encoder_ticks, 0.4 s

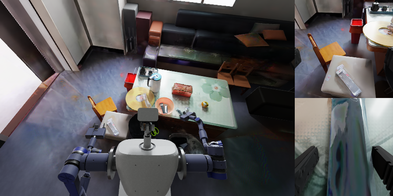R joints -26 64 78 -45 77 39 -72, 646 -454 17, 58 34 -75, 50 -86 0, 52. L joints 74 92 -79 -125 24 30 -16, 371 439 328, 93 2 -37, 0 -100 -4, 82. Camera -116 18 1504, 56 -2 -83, 0 -100 3
1756,2775,2934,1537,2927,2493,1233,52,2884,3091,1147,626,2319,2384,1867,82

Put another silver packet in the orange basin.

1756,2775,2934,1537,2928,2493,1233,45,2884,3091,1147,626,2319,2384,1867,82
